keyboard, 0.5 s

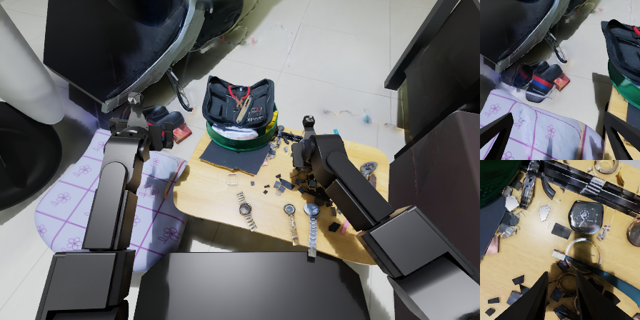R 189 567 333, -2 94 35, 100 1 5, 29. L -252 463 381, -10 54 84, 99 16 2, 99. Base. Camera 626, 0 86 51, 100 0 0

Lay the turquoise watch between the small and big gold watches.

R> d65 r1 w37 e5
